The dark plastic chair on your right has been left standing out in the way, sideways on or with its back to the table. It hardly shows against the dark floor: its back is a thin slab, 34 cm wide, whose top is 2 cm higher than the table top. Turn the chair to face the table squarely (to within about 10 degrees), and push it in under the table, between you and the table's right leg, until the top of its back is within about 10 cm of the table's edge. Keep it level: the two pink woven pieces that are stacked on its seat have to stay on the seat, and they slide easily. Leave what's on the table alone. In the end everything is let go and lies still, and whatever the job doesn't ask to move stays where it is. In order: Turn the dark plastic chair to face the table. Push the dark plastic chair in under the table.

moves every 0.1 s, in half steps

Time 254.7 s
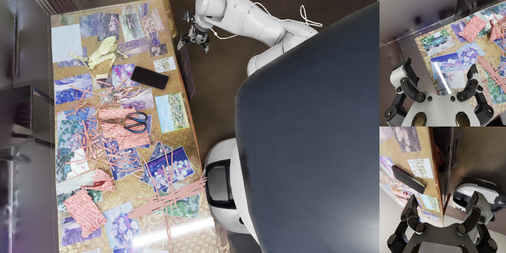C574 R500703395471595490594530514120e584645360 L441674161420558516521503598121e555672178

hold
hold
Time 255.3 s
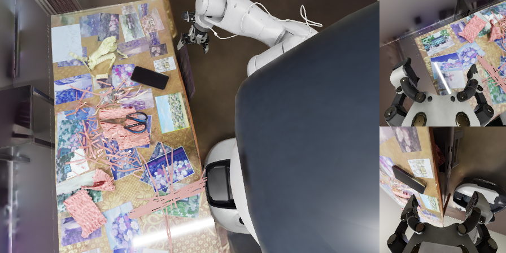C574 R500703395471595490594530514120e584645360 L441674161420558516521503598121e555672178

hold
hold
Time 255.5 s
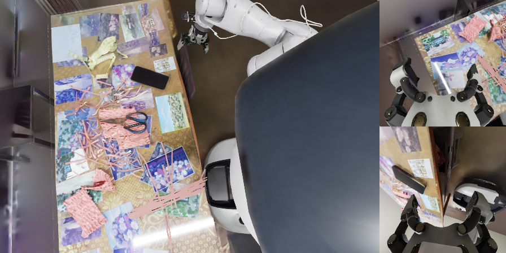C574 R500703395471595490594530514120e584645360 L441674161420558516521503598121e555672178

done
